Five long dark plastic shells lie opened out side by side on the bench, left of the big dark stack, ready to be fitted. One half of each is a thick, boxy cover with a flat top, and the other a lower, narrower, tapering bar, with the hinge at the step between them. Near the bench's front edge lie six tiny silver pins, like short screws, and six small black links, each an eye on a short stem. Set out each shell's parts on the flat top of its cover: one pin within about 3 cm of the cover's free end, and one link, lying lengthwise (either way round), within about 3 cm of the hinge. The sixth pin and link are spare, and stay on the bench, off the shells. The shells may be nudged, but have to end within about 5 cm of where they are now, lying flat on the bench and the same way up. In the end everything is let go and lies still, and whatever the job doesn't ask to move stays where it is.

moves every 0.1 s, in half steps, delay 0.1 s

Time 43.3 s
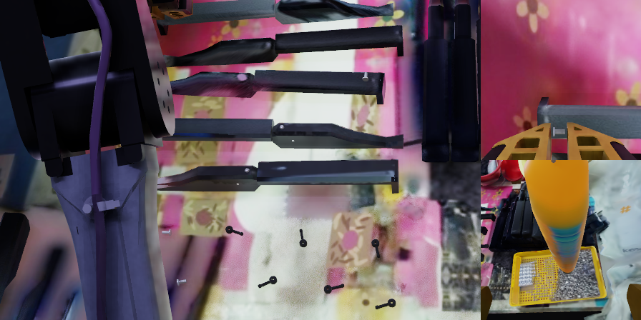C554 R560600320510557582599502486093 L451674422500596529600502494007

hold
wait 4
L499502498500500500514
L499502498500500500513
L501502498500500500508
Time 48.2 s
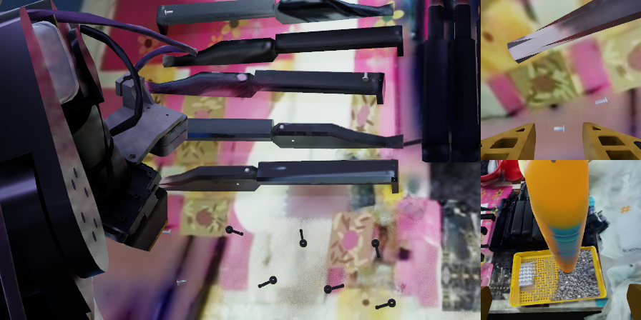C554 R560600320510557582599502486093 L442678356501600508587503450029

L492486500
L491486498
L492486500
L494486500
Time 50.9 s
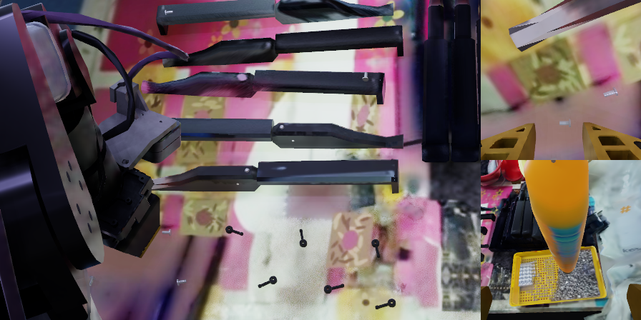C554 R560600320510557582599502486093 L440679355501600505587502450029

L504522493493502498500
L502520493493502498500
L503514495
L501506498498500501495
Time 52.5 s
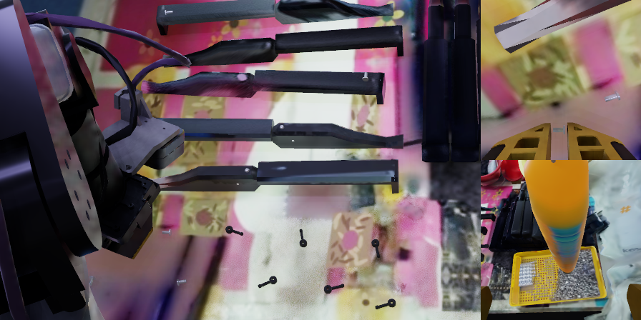C554 R560600320510557582599502486093 L440681354502600502586500449007

L501504496500500500495
L499504496500500500495
L501478496498500501507
L501452498
L522432512501494498500
L542414530505488496500
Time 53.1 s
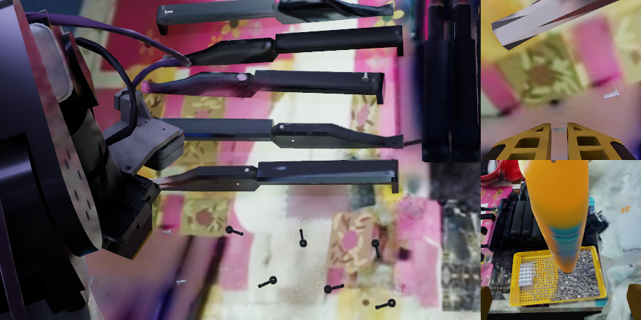C554 R560600320510557582599502486093 L440680354502600500586499449007

L564416548509484495500
L577424553509482495500
L581432550509480493500
L557448532504482493500
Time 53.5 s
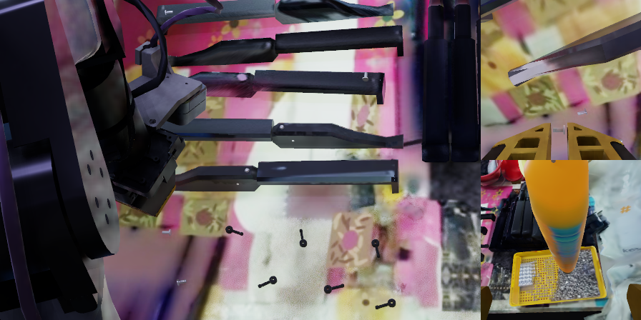C554 R560600320510557582599502486093 L450672363500600504588502452007

L557460532504480491500
L564468534501480489500
L577468545503480489500
L566468535504486491500
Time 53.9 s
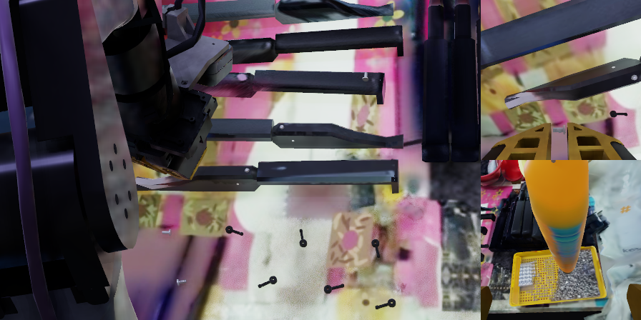C554 R560600320510557582599502486093 L458670369501600506591502458007

L564468536504484491500
L565468540504480491500
L577468551504480491500
L564470536504484491500
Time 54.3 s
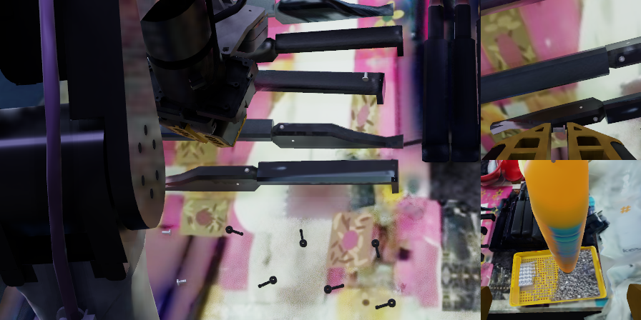C554 R560600320510557582599502486093 L468669376501600508593502462007

L564472534504484491500
L564474536503482489500
L577472551503482489500
L564474536504486491500
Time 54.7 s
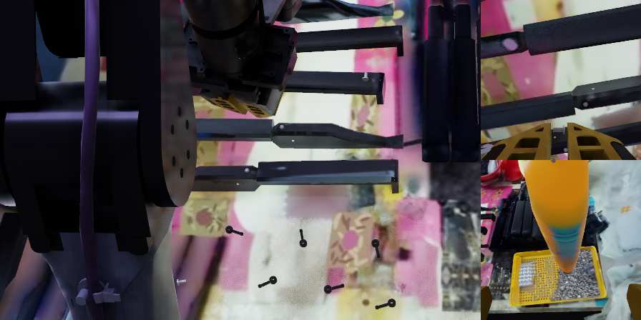C554 R560600320510557582599502486093 L476668383502599511595501468007

L568474533504486491500
L568476533502482491500
L577476551504482491500
L562476536504486491500
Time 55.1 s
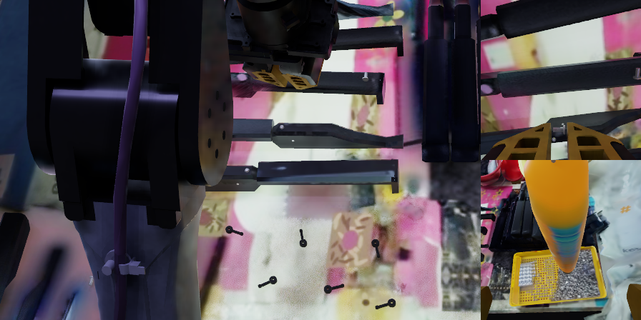C554 R560600320510557582599502486093 L487668391503599513596500472007

L560480529502484491500
L555480526502482491500
L558480537504482491500
L548480522502486491500
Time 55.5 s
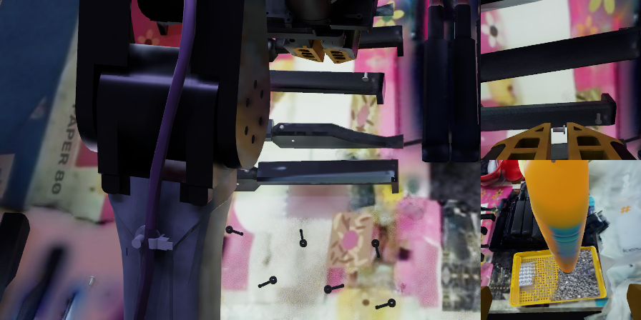C554 R560600320510557582599502486093 L495669397504599515597499478007

L542480515502488493500
L535480513502486493500
L534480517504486493500
L534482515504488493500
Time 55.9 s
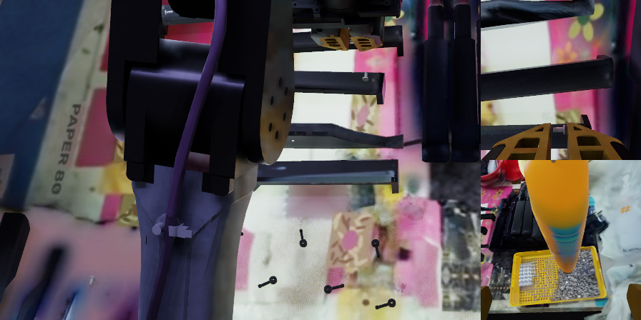C554 R560600320510557582599502486093 L500670400505599516598498482007

L529482513502490493500
L527482513504490493500
L525482514504488493500
L524484512506488492500
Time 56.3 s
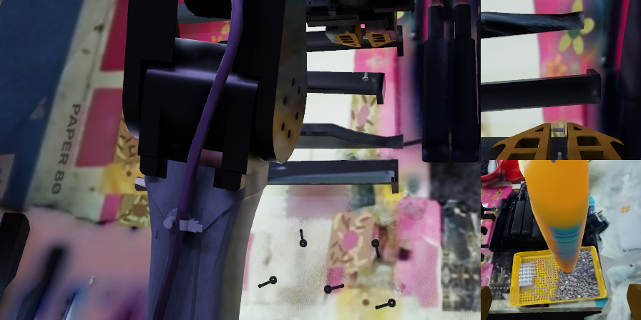C554 R560600320510557582599502486093 L502671401505598516599497486007

L527484515506488492500
L525480516506492492500
L521480515507494494500
L518476513509496493500
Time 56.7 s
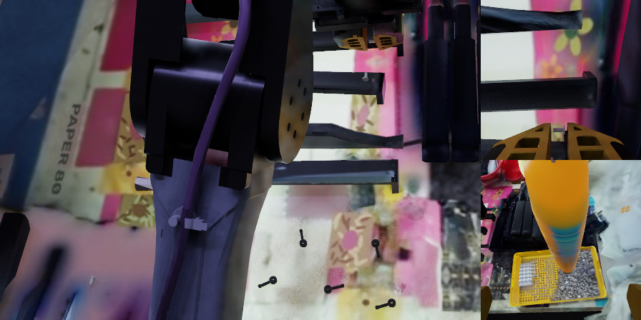C554 R560600320510557582599502486093 L503673401505599516599497490007

L516472514509496493500
L516472514509496493500
L516472512509498493500
L516472512509498493500
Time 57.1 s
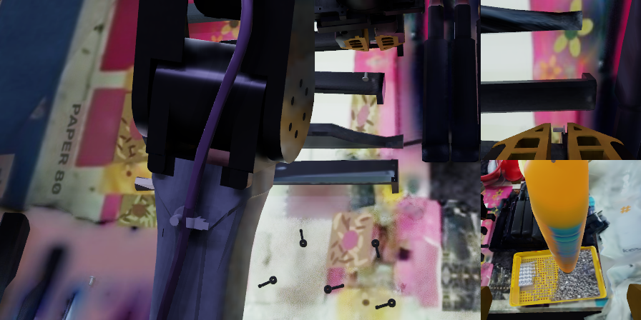C554 R560600320510557582599502486093 L504673401505599516600496491007

L512474511507500494500
L507476510507500496500
L504482507
L502488501
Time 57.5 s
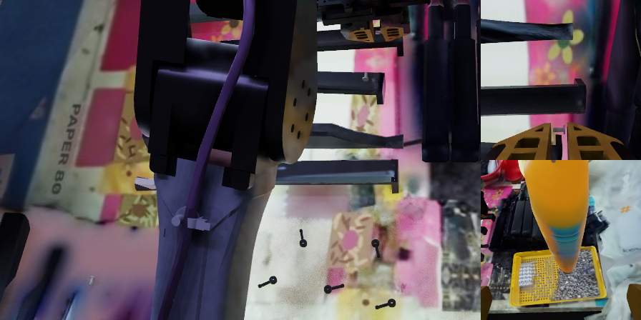C554 R560600320510557582599502486093 L505671403506598519600495491007

L502488499
L500488500
L500490500
L500490500
L500490500
L500490500
L500494500
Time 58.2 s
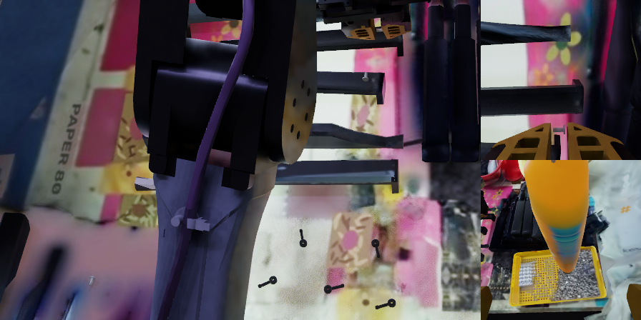C554 R560600320510557582599502486093 L505670403507598519599495491007

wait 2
L498504499
L499504498
L499504498
L499504498
L499504498
L499504498
L499504498
L499504498
L505518509
L512532520
L512536520
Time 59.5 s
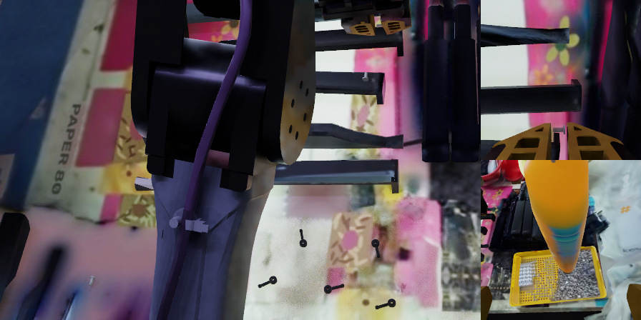C554 R560600320510557582599502486093 L506669403507598520599494491007

L511544516
L506550507494500502500
L505550503492500502500
L502550501492500502500
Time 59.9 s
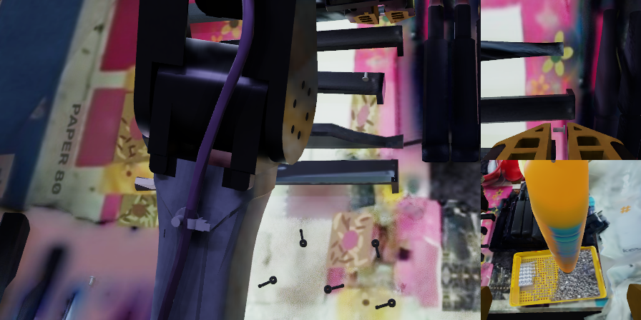C554 R560600320510557582599502486093 L507668406508597523599494491007

L502548499492500502500
L502546499492500502500
L502546499492500502500
L501542498492500502500
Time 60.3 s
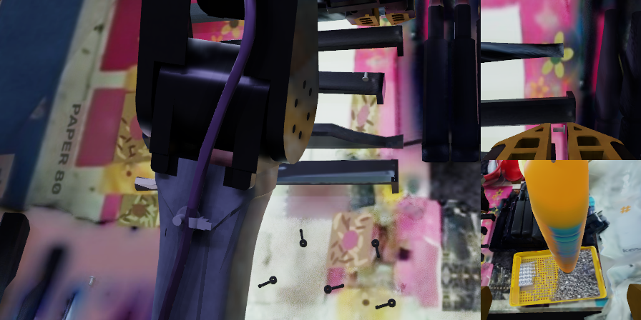C554 R560600320510557582599502486093 L507671406508597522599494491007

L502526499
L503506503500500500517
L503502503500500500517
L501504502500498500511
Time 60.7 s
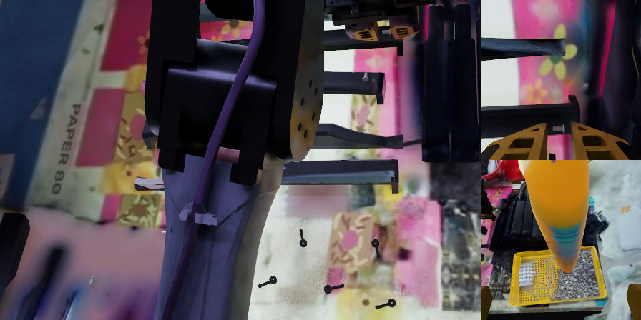C554 R560600320510557582599502486093 L508674406508598520599494490022

L496504499
L495504497
L495504497
L495476497
L495448497
